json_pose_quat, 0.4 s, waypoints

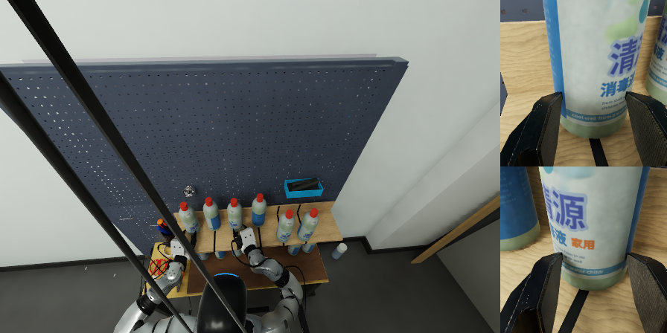R 347 -7 359, 86 48 -16, 48 -88 -2, 41. L 318 199 363, 100 -6 -6, -6 -100 0, 41. Camera -41 -61 1145, 70 2 -72, 4 -100 1
{"right": {"position": [0.347, -0.007, 0.359], "rotation": [0.170, -0.738, -0.182, -0.627], "gripper": 0.041}, "left": {"position": [0.318, 0.199, 0.363], "rotation": [0.021, 0.729, -0.019, 0.684], "gripper": 0.041}}

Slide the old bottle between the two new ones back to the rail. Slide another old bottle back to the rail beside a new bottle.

{"right": {"position": [0.347, -0.013, 0.359], "rotation": [0.147, -0.742, -0.167, -0.633], "gripper": 0.040}, "left": {"position": [0.319, 0.203, 0.359], "rotation": [0.005, 0.733, -0.004, 0.680], "gripper": 0.040}}
